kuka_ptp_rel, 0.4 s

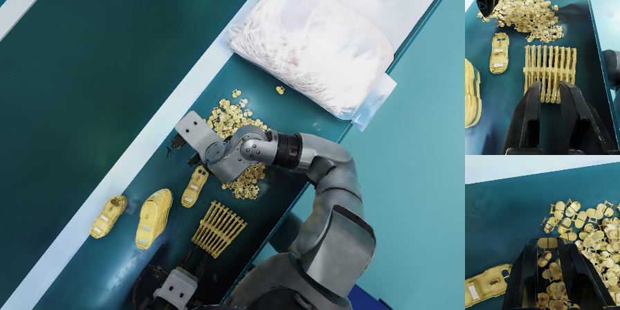R joints -26 -36 15 -18 100 53 -72, 257 -161 31, 46 -7 -89, -15 -99 1, 18. L joints 12 29 -12 -47 11 28 -69, 118 17 72, 7 -85 -52, -100 -9 1, 17. Camera 136 -108 759, 8 -10 -99, -78 -63 0

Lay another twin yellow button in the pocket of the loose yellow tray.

R: PTP_REL {A1 -1.45, A2 -6.83, A3 -0.63, A4 -2.04, A5 -3.29, A6 11.72, A7 15.52}
R: GRIP(13.0)
L: GRIP(17.2)
